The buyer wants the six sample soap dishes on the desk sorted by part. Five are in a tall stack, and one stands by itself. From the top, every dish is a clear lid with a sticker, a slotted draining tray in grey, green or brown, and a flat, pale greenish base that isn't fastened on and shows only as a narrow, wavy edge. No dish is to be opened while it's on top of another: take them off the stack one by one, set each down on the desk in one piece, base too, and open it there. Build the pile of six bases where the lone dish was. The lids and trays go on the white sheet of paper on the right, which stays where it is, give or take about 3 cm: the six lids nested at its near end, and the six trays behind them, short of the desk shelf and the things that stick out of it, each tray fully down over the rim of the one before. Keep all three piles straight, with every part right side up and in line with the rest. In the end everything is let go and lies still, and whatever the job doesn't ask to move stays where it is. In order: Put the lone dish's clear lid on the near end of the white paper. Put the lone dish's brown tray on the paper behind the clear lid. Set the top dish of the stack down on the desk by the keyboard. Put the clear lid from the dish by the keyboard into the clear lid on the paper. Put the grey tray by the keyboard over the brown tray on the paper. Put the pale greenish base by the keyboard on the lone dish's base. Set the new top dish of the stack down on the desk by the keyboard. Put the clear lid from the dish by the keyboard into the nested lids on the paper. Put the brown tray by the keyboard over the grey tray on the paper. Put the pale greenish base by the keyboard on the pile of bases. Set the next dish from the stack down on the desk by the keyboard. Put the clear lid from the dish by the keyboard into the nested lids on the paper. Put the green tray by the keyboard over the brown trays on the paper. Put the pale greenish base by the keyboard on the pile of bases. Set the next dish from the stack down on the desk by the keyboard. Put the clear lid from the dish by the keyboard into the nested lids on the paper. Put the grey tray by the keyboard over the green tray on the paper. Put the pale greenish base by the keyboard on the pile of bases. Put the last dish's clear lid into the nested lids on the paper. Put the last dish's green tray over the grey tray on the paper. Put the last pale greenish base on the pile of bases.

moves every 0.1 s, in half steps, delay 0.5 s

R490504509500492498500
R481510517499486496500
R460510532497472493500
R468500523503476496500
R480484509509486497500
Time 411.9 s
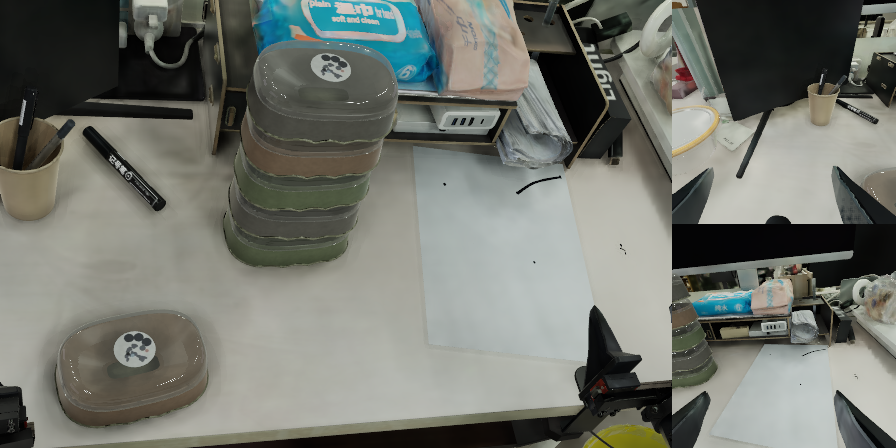C550 R599649359478504597597508522088 L445655332470513594595503530088

R494482499508494499500
R498494500
R496496499
R496496499
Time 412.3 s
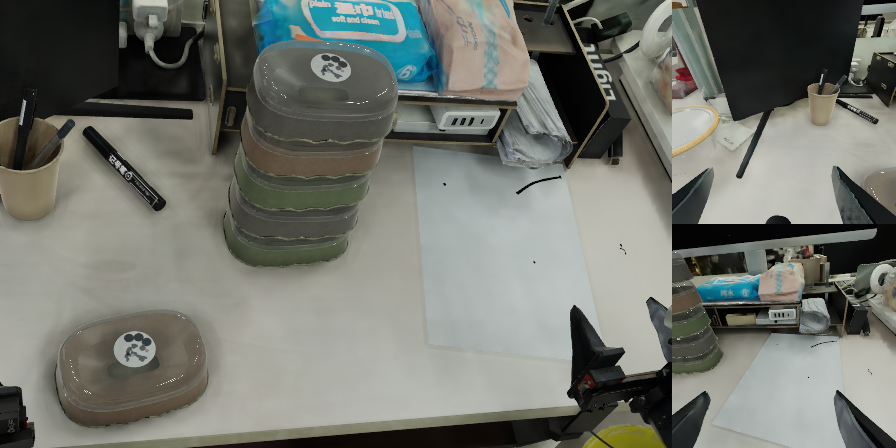C550 R595653363468511594595507532088 L445655332470513594595503530088

R498494500
R498496500
hold
hold
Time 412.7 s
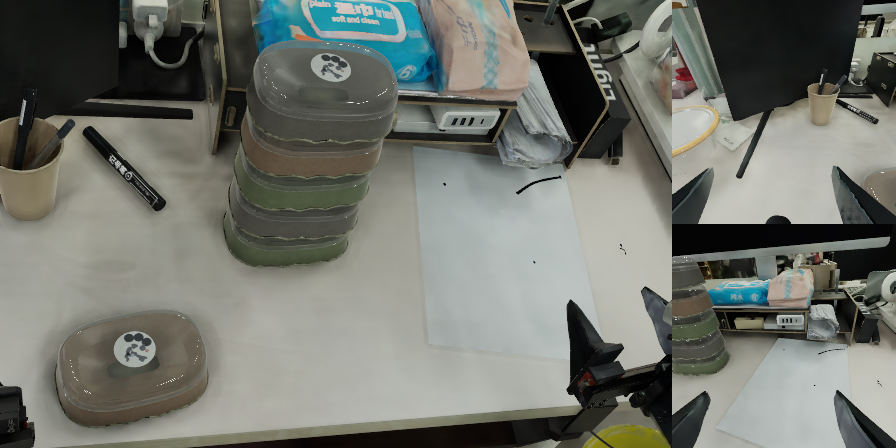C550 R595651364466508594594506533088 L445655332470513594595503530088

hold
hold
R493496519500494498500
R486494536501486496500
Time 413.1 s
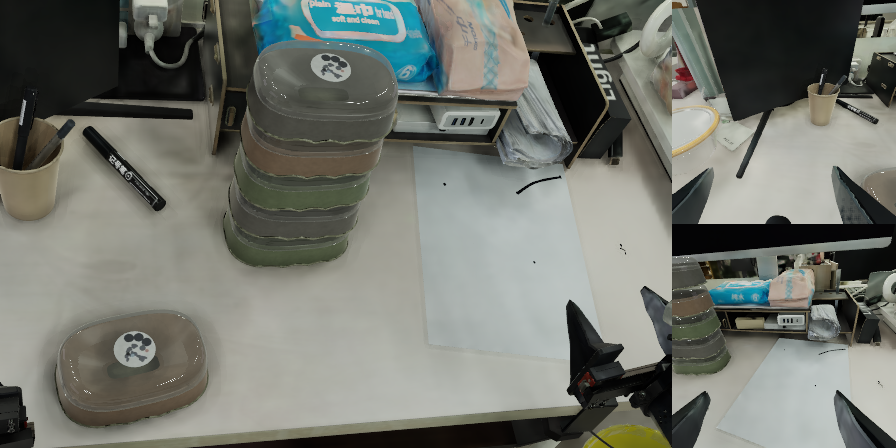C550 R594651363466508594594506534088 L445655332470513594595503530088

R473488552503476494500
R463484561505468495500
R472486546507474495500
R467496541507470495500
R457508547503464492500
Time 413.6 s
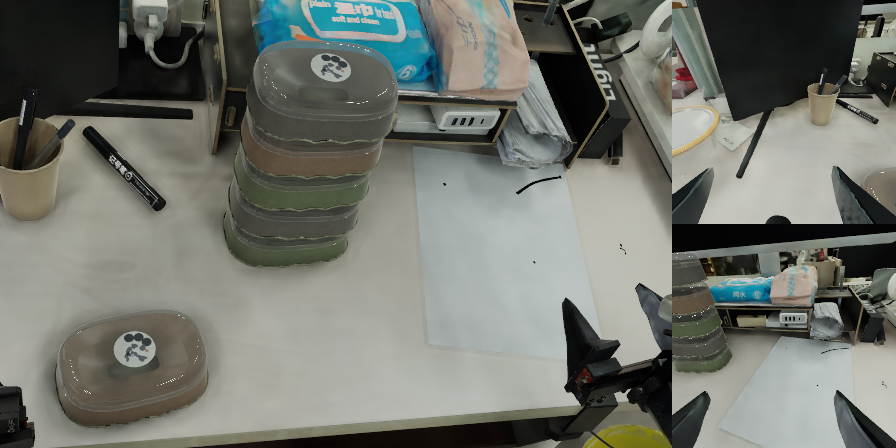C550 R594652366463510592593506536088 L445655332470513594595503530088

R468508533501472494500
R465512526501472494500
R456526531499466492500
R448538534497458491500
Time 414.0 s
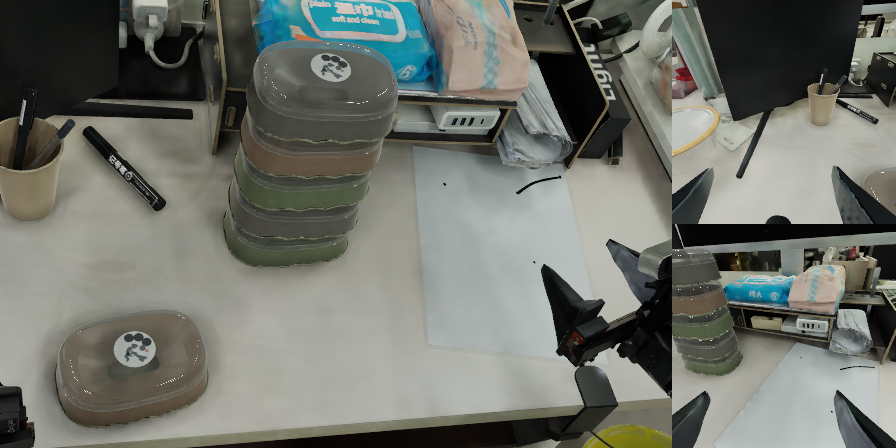C550 R588651376449511585586503551088 L445655332470513594595503530088

R442542529499456492500
R441546524499456492500
R441548522498456489500
R443548523496456489500
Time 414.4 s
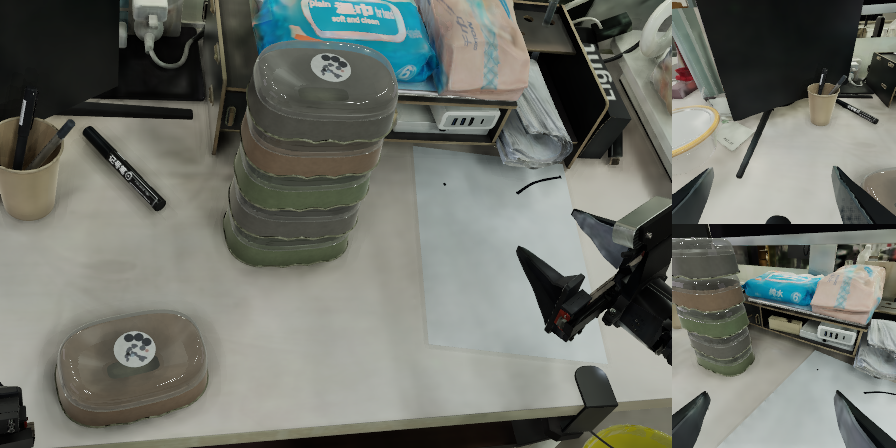C550 R581654385432514572573500569088 L445655332470513594595503530088

R444550521494456489500
R444554519493456491500
R444554517493454491500
R445552515493454491500
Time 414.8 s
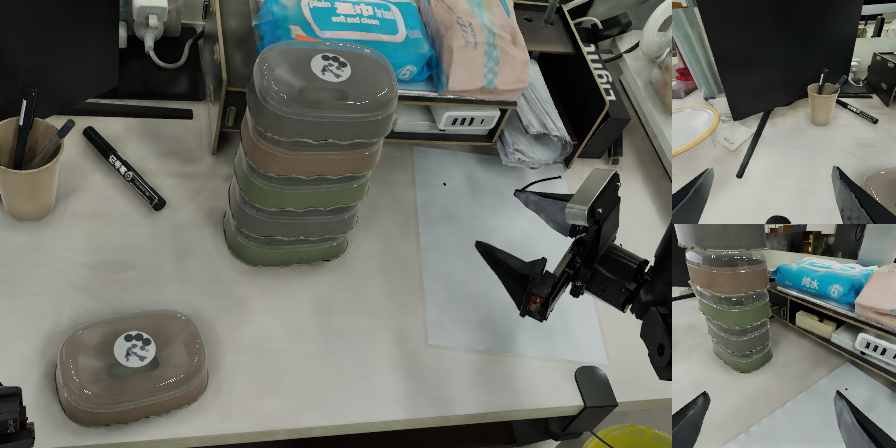C550 R572661392418517554554497584088 L445655332470513594595503530088

R445550513493454491500
R466534498493470495500
R473530493491474494500
R469526503493472495500
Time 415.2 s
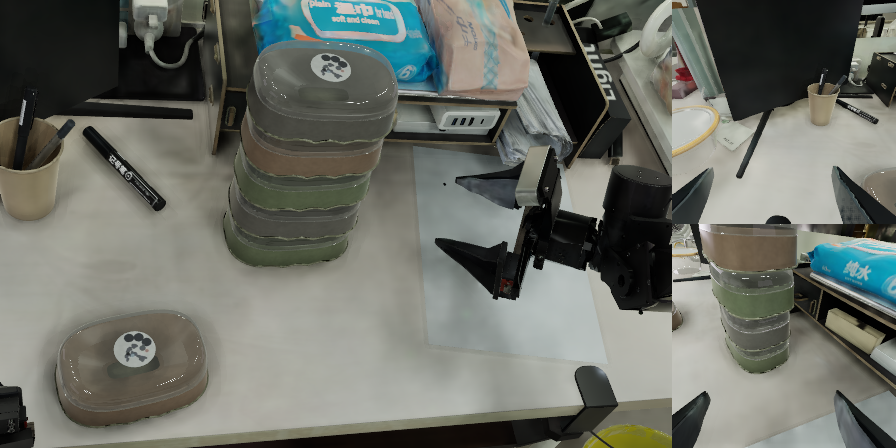C550 R562669399407523530529494595088 L445655332470513594595503530088

R469528503493472495500
R480520486492480499500
R484512487492484501500
R483508495494486501500
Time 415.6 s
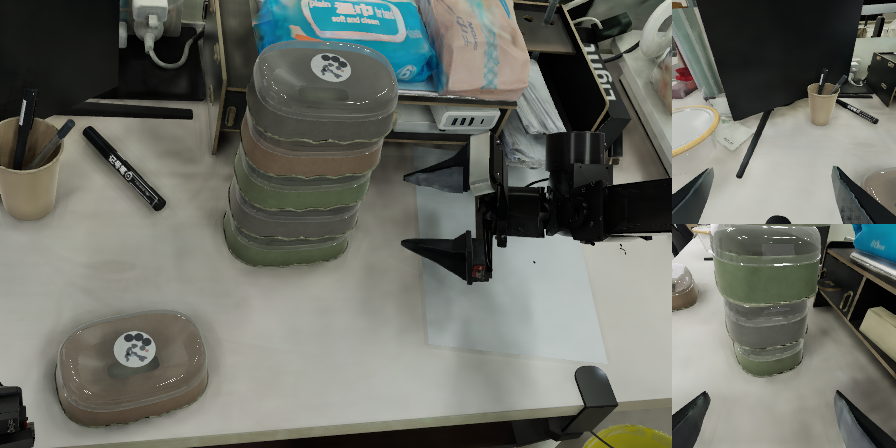C550 R553677404405529506504494600088 L445655332470513594595503530088

R485510495492486499500
R486510489490486500500
R488514486488488500500
R489516484486490500500
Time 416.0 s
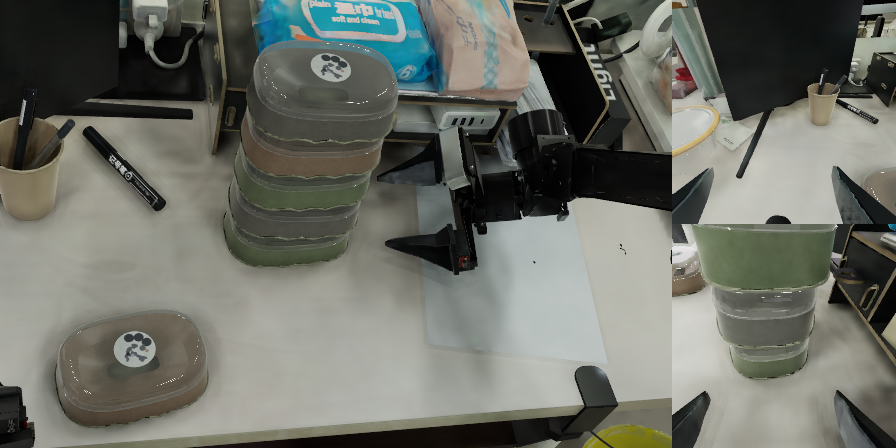C550 R549681407406533494492494600088 L445655332470513594595503530088

R489518482486490498500
R491522480484490497500
R497522479482494497500
R503514484486498500500
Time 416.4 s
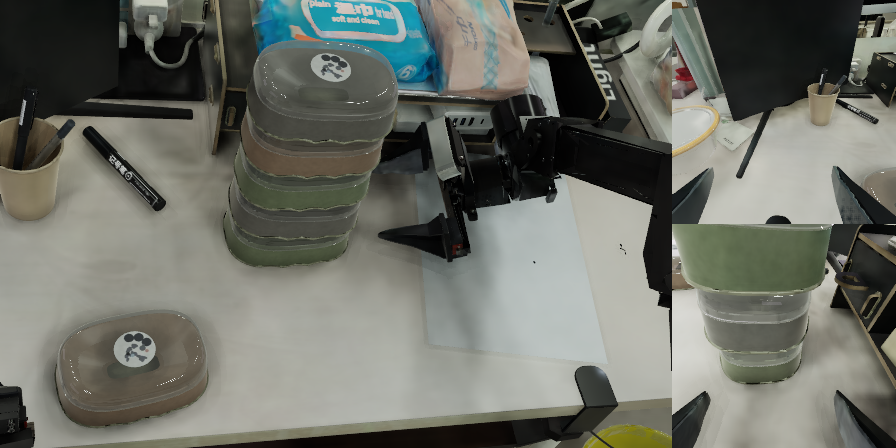C550 R546681410407534488485491598088 L445655332470513594595503530088

R501496492494500501500
R501492494
R501494492
R501494492494500501500
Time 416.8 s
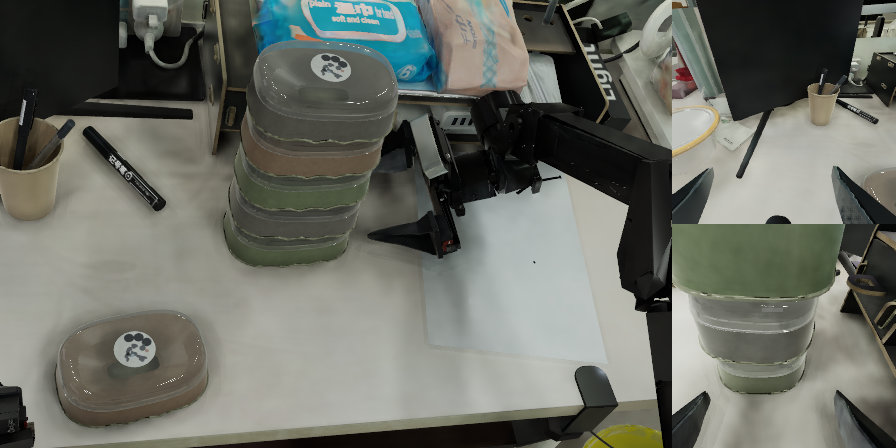C550 R543684409408534481478494597088 L445655332470513594595503530088

R501494492
R499494494
R498494498
R498492500
R500494500
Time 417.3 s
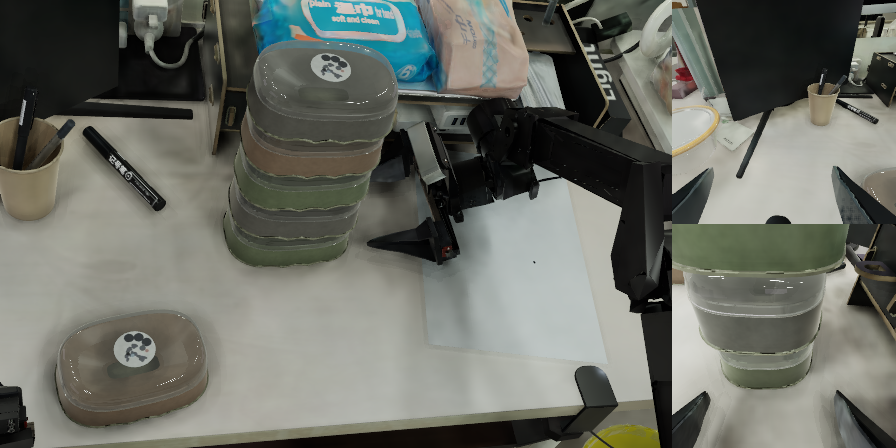C550 R544685408408534480478496597088 L445655332470513594595503530088

R500496500
hold
hold
hold
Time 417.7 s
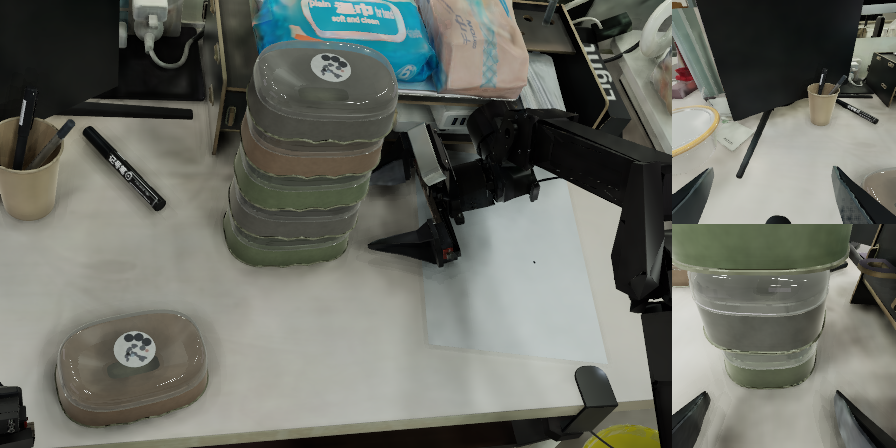C550 R544685408408534480478498597088 L445655332470513594595503530088

R489504496
R479508490
R473508491
R467506490
R470504495
R478502498
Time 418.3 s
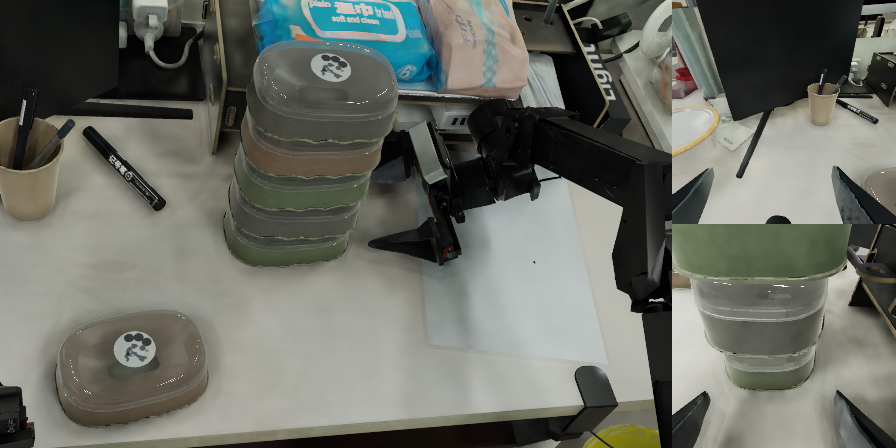C550 R544685407408533480478498597088 L445655332470513594595503530088

R482502501
R482502499
R486504500
R493504503
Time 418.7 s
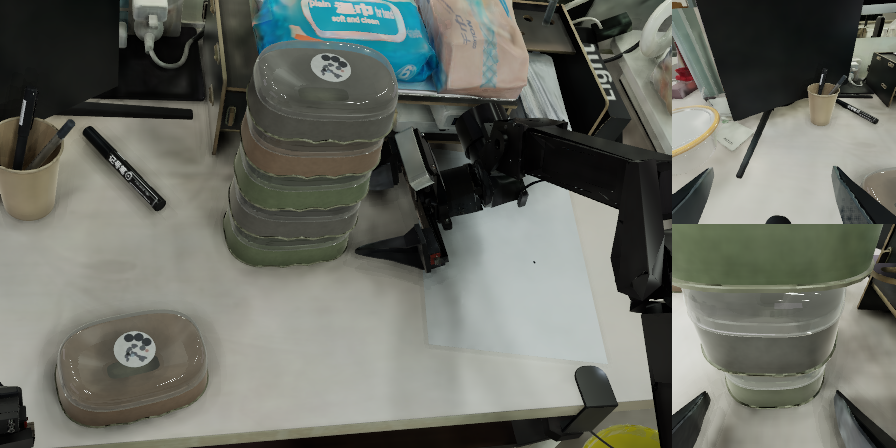C550 R539686405408533479478498597088 L445655332470513594595503530088

R499504504500502498489
R501506504500502498489
R501506504500500498494
R502504502
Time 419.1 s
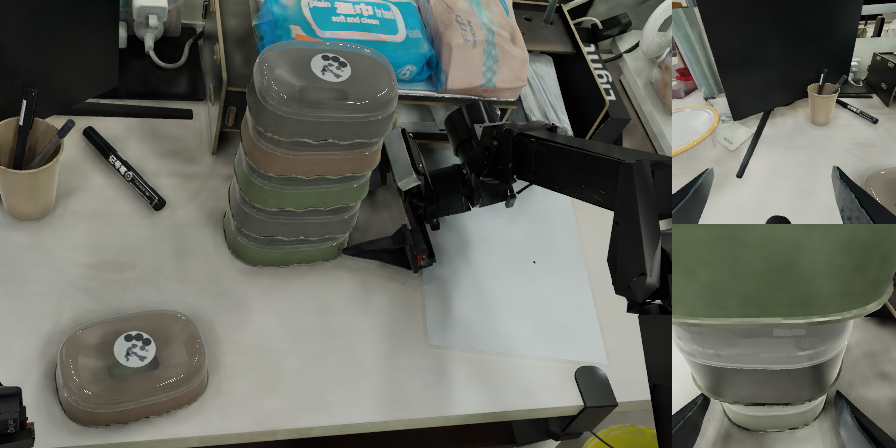C550 R535686404408532479478498597088 L445655332470513594595503530088

R500504502
R500504502
R500504500500502498506
R500504498500504498500
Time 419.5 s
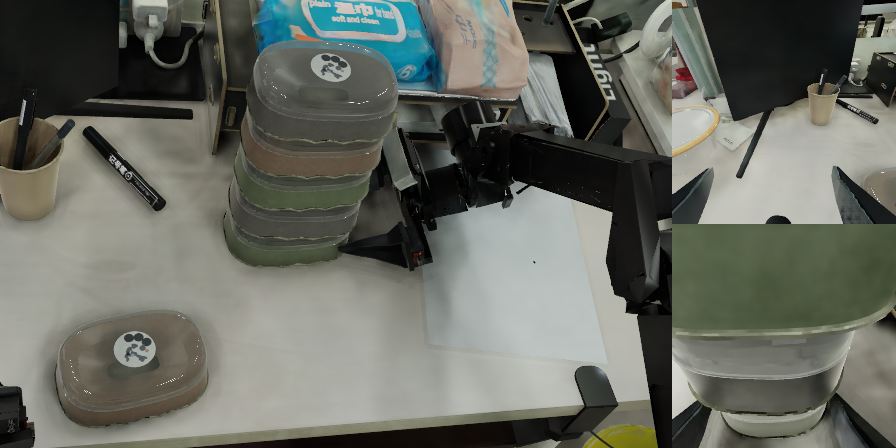C550 R535686404408533479478499598082 L445655332470513594595503530088

R503504494500510498500
R504504490500514498500
R502504488500520498500
R500504488500524498500
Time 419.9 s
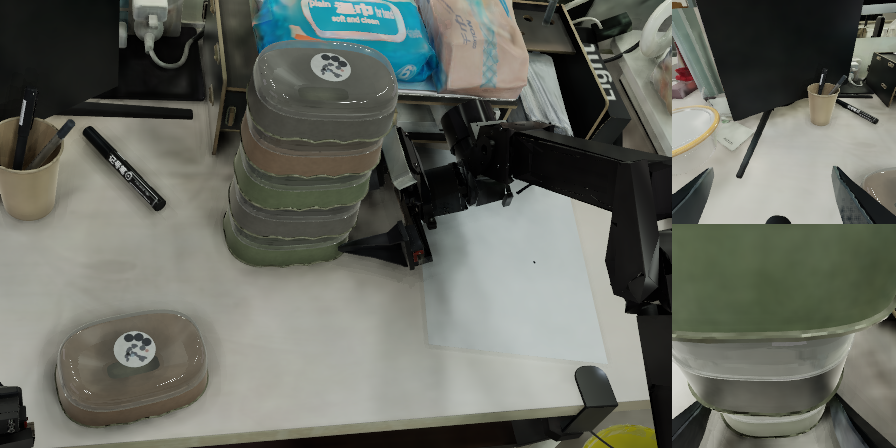C550 R535686405408533480478499598082 L445655332470513594595503530088

R498504487501526496500
R496504489499526496500
R497504495498518498500
R497504495498518498500
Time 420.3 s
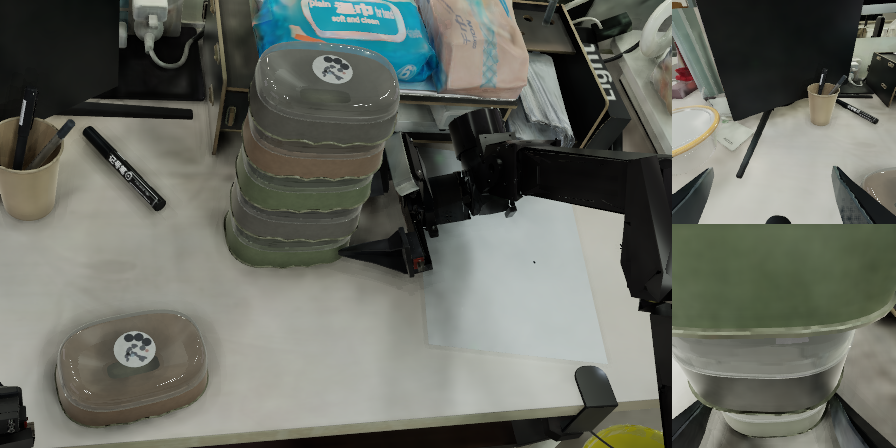C550 R536686403406532485484498599082 L445655332470513594595503530088

R497506491498520498500
R497506491498518498500
R497504493498516498500
R497506491498518498500
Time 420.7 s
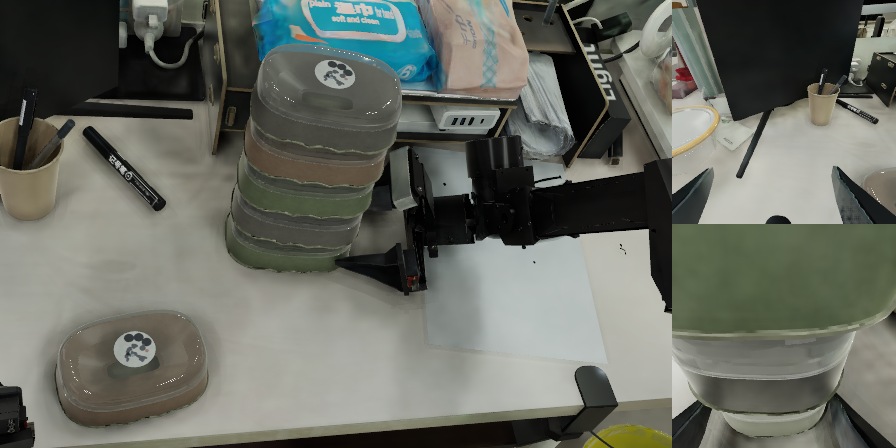C550 R536686400405532498497498600082 L445655332470513594595503530088

R499506494498516498500
R499504496498512498500
R500506498499508496500
R500506500
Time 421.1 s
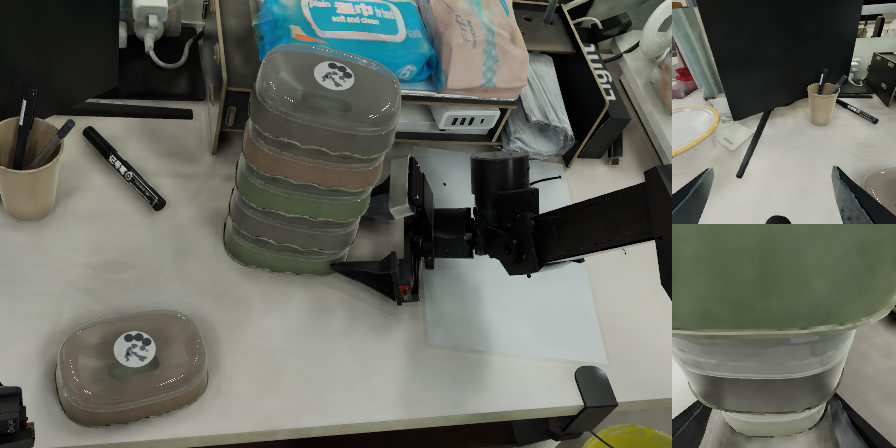C550 R536686398405532507507498600082 L445655332470513594595503530088

R500506500
R500506500
R500506500
R502506502
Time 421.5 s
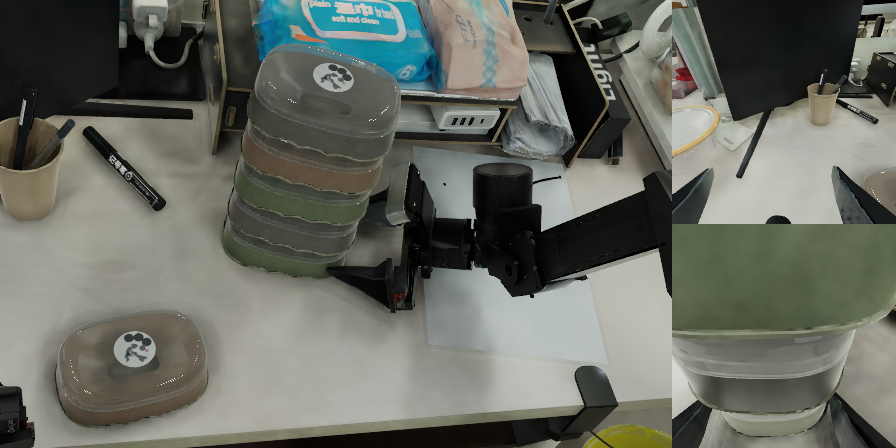C550 R535686397406532513513498599082 L445655332470513594595503530088

R502504502
R502504502
R502504502
R500504500
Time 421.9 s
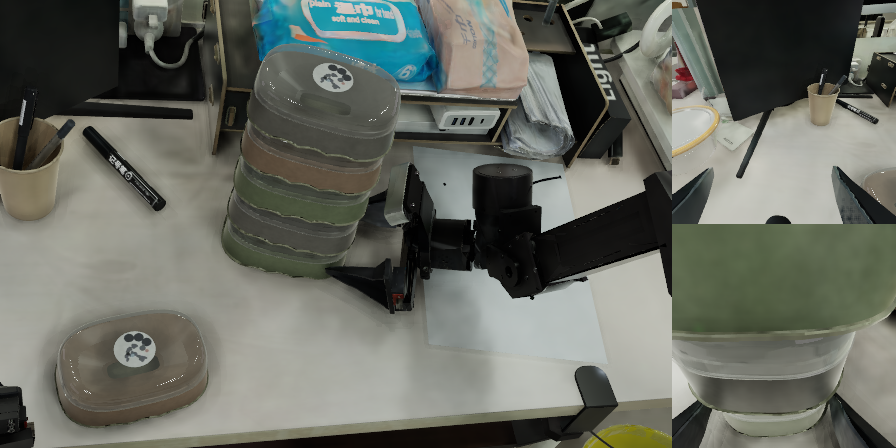C550 R535686397406533514514498599082 L445655332470513594595503530088

R500504500
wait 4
R502502500500500500514
R500502500500500500507
R500500500500498500505
R498492498501496504500
R498490498501494504500
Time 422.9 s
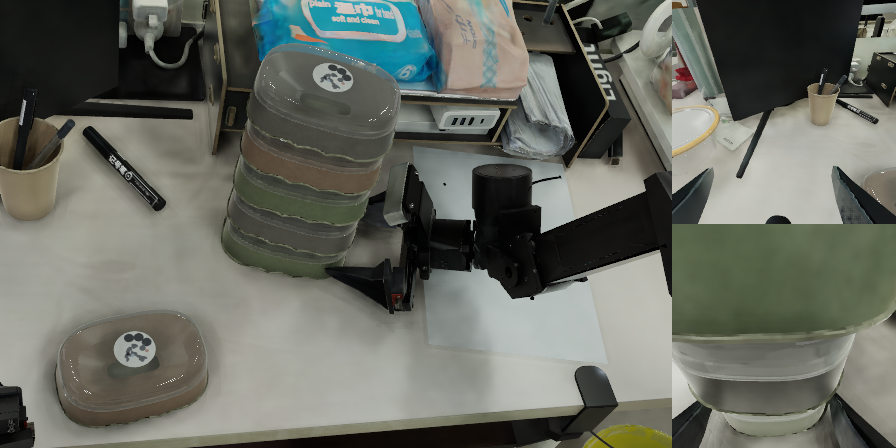C550 R535686397407533514515499599081 L445655332470513594595503530088

R498490498503496505500
R517492495
R538494494
R544488493
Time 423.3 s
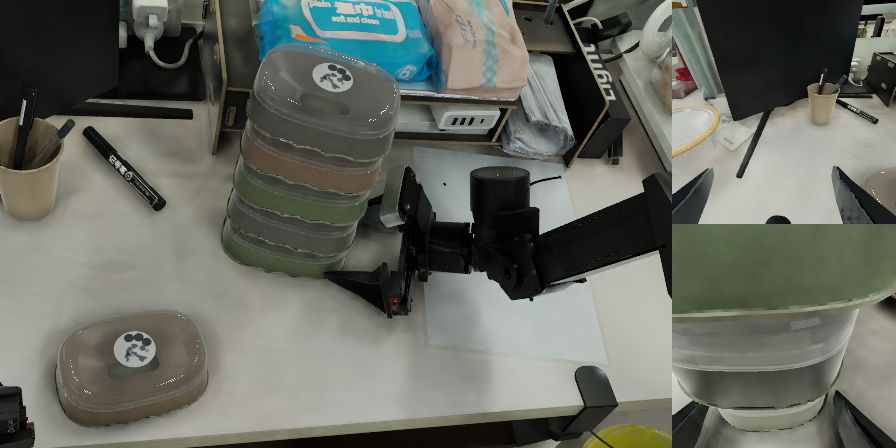C550 R536687397408536516517499599087 L445655332470513594595503530088

R541482495
R521470483500496498500
R505460470501492496500
R495464446502488490500
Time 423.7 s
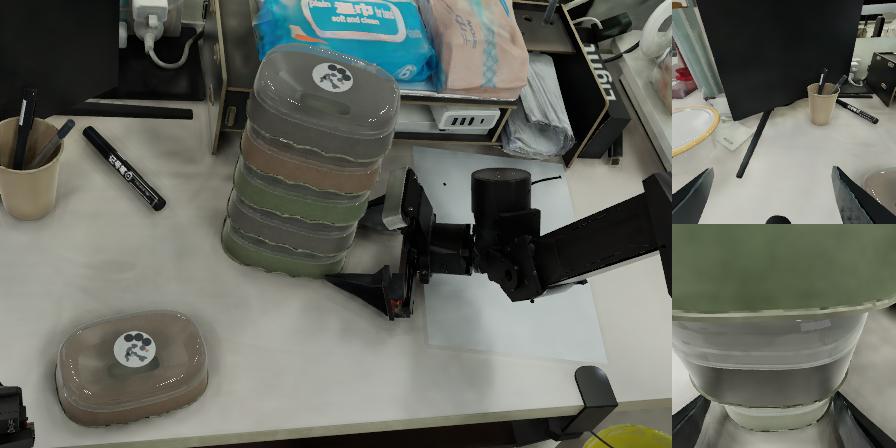C550 R537687396407534514515500599087 L445655332470513594595503530088

R496478428501488484500
R497490437501490484500
R500494439501492484500
R502496431501490482500
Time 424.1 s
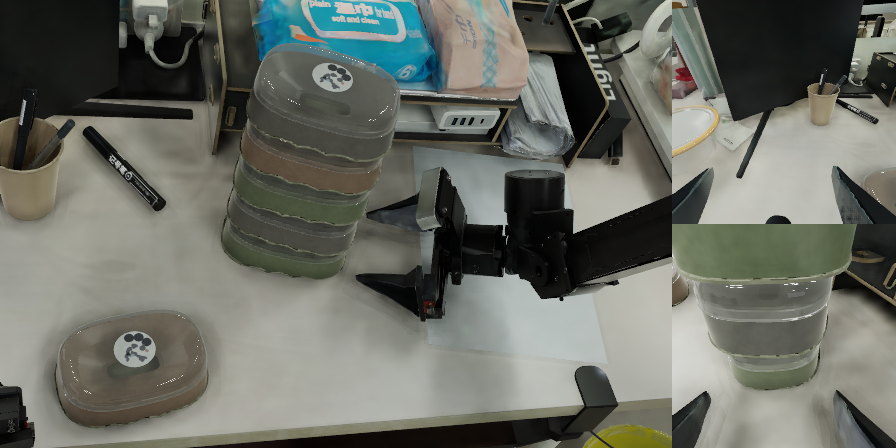C550 R544684395407535515516499599087 L445655332470513594595503530088

R499496423501488480500
R493496424504488478500
R489496425502488476500
R486496431502488478500
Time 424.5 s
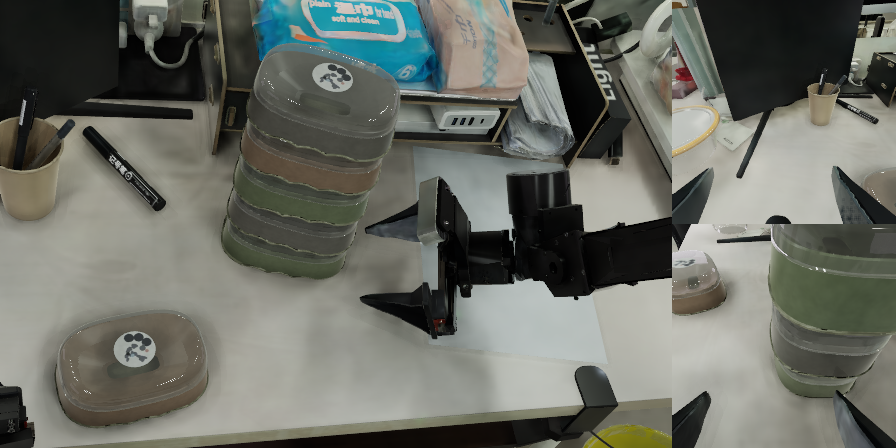C550 R543679383409541508508498600087 L445655332470513594595503530088

R470496440502486476500
R454496449502486474500
R456492462502488476500
R451492477502490478500
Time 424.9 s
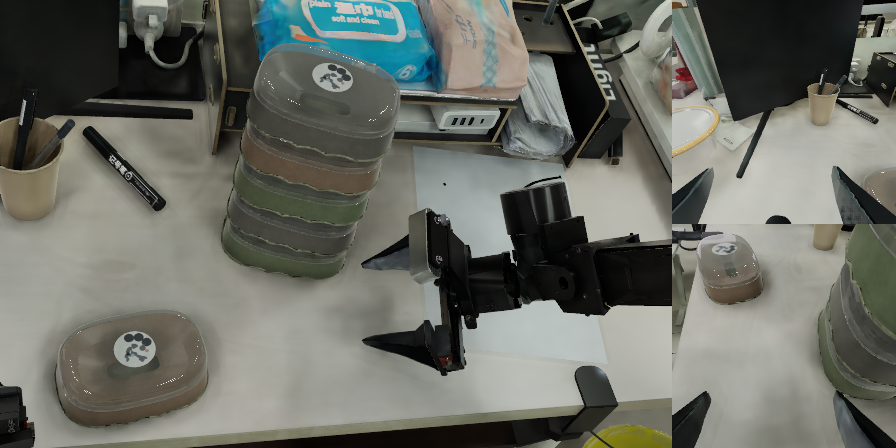C550 R541676368415553501498495600087 L445655332470513594595503530088

R442492484502488476500
R436494485502488476500
R437498489500490476500
R438498497500490476500
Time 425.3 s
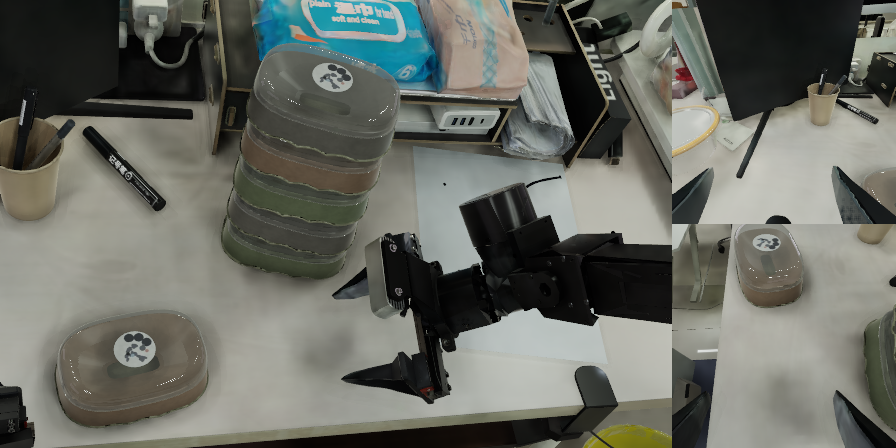C550 R534675358422563494488495599087 L445655332470513594595503530088

R441498498500490478500
R464500498499494484500
R474502500500496486500
R473500503500496488500
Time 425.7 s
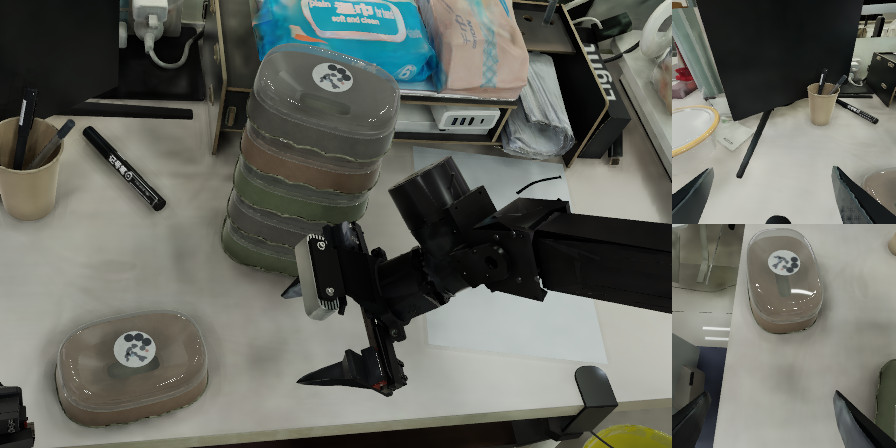C550 R522673356431572489478494597087 L445655332470513594595503530088

R471498501502496488500
R480500501500496490500
R486500500500496490500
R488500500501498492500
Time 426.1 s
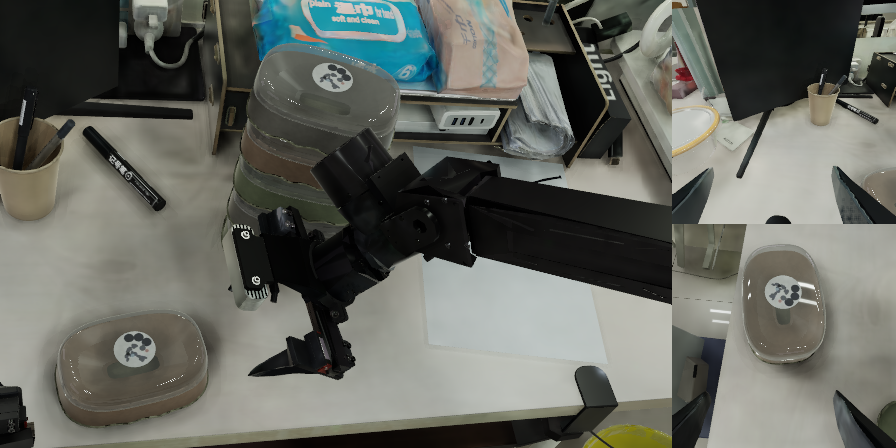C550 R511672356440578485472497596087 L445655332470513594595503530088

R490500500501498494500
R490500500501498494500
R489500502501498494500
R490500500501496494500
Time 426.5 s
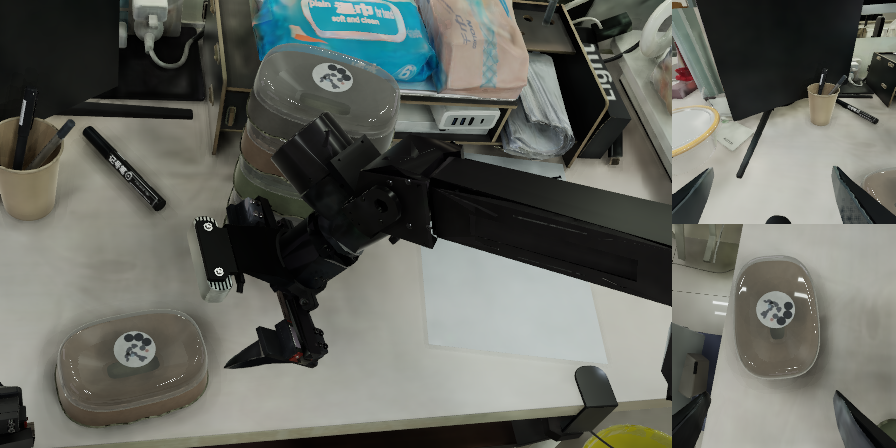C550 R505671357444581484470498595087 L445655332470513594595503530088

R496500499501498494500
hold
R504500499
hold
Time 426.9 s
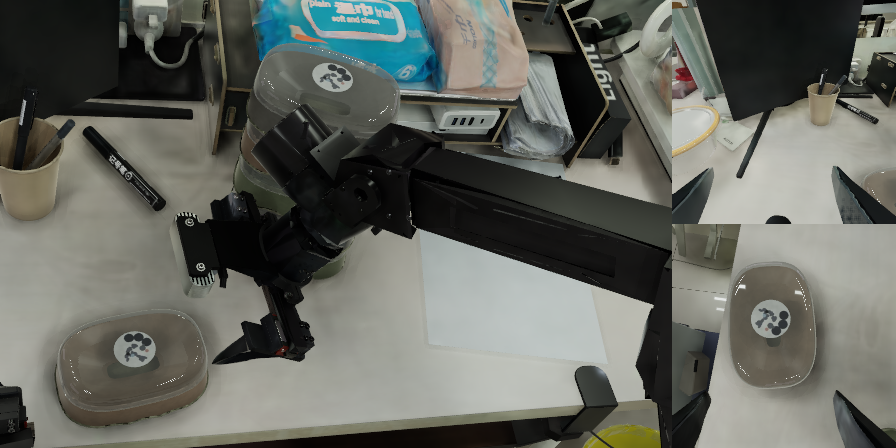C550 R502671357446583483468499595087 L445655332470513594595503530088

hold
hold
hold
hold
